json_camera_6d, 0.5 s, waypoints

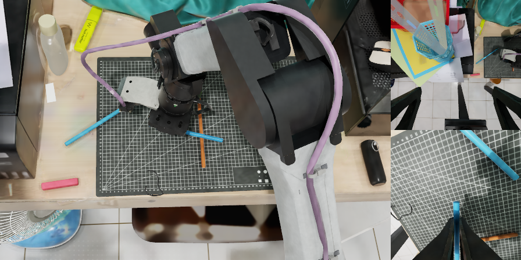R -56 -10 874, -24 42 87, 21 -86 47, 6. L -323 -91 435, -14 -7 99, 99 -3 13, 90. Camera 845, 11 -40 -91
{"right": {"position": [-0.056, -0.010, 0.874], "rotation": [-0.948, -0.296, -0.117, 0.209, -0.857, 0.472], "gripper": 0.006}, "left": {"position": [-0.323, -0.091, 0.435], "rotation": [-0.016, -0.997, -0.076, 0.991, -0.026, 0.134], "gripper": 0.090}}

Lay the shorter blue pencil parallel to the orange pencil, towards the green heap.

{"right": {"position": [0.006, -0.042, 0.883], "rotation": [-0.535, -0.835, 0.128, 0.821, -0.479, 0.311], "gripper": 0.000}, "left": {"position": [-0.323, -0.092, 0.435], "rotation": [-0.016, -0.997, -0.076, 0.991, -0.026, 0.134], "gripper": 0.090}}
